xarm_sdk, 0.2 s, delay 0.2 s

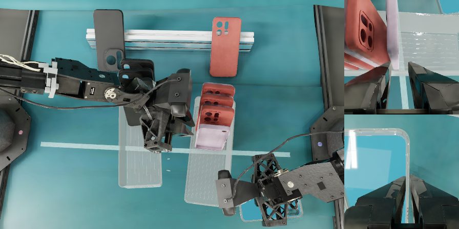R -116 -230 24, 1 -2 -100, 99 13 1, 2. L 1 -49 145, -17 -69 -70, -98 10 15, 17. Camera -158 -31 790, 28 3 -96, 4 -100 -2
right.set_servo_cartesian([-116.4, -229.6, 23.6, 179.7, 1.3, 97.4])
right.set_gripper_position(24)
left.set_servo_cartesian([1.3, -49.3, 144.6, 168.2, -44.2, -87.4])
left.set_gripper_position(213)

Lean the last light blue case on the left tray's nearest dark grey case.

right.set_servo_cartesian([-123.6, -221.1, 90.3, 176.5, 0.4, 104.0])
right.set_gripper_position(0)
left.set_servo_cartesian([-0.3, 20.7, 214.9, 161.0, -42.1, -77.2])
left.set_gripper_position(421)
